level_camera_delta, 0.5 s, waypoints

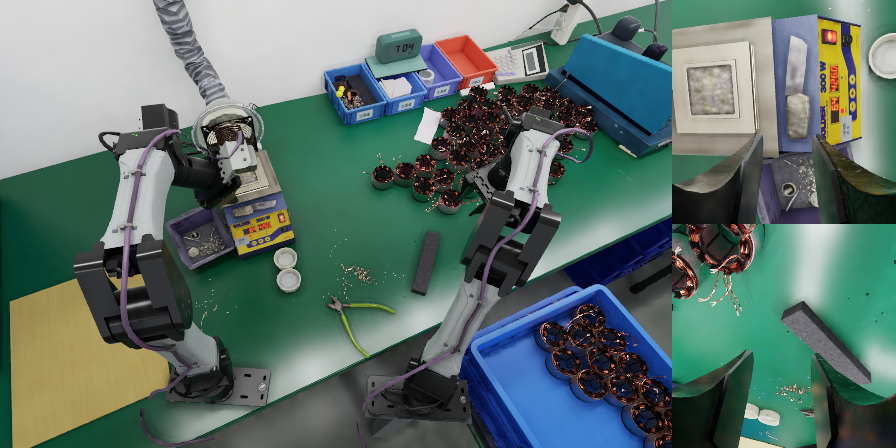R 323 726 519, -6 98 18, 45 18 -88, 41. L -203 661 496, 59 71 37, 30 23 -93, 34. Camera 852, 2 85 53, 100 -2 0

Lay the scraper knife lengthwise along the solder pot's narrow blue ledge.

done
